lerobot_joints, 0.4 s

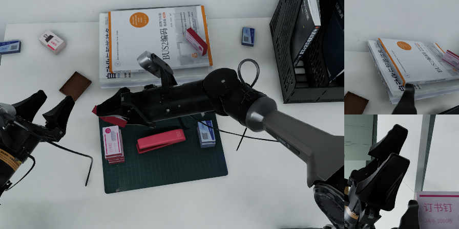R joints 37 100 -65 83 46 -28, 262 90 218, 2 90 -43, 12 -42 -90, 68. L joints 9 61 -17 59 -42 -65, 291 207 227, 88 -43 -21, -35 -87 35, 67. Camera -3 -10 854, 38 -2 -93, -3 -100 0
{"right_j1.pos": 37.3, "right_j2.pos": 100.2, "right_j3.pos": -64.6, "right_j4.pos": 82.9, "right_j5.pos": 46.3, "right_j6.pos": -28.2, "right_grip.pos": 67, "left_j1.pos": 8.8, "left_j2.pos": 60.7, "left_j3.pos": -17.1, "left_j4.pos": 58.7, "left_j5.pos": -41.8, "left_j6.pos": -65.3, "left_grip.pos": 66}

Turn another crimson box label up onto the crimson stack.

{"right_j1.pos": 38.2, "right_j2.pos": 103.1, "right_j3.pos": -66.3, "right_j4.pos": 78.8, "right_j5.pos": 45.0, "right_j6.pos": -46.6, "right_grip.pos": 61, "left_j1.pos": 5.3, "left_j2.pos": 69.0, "left_j3.pos": -24.5, "left_j4.pos": 47.9, "left_j5.pos": -26.0, "left_j6.pos": -52.4, "left_grip.pos": 71}
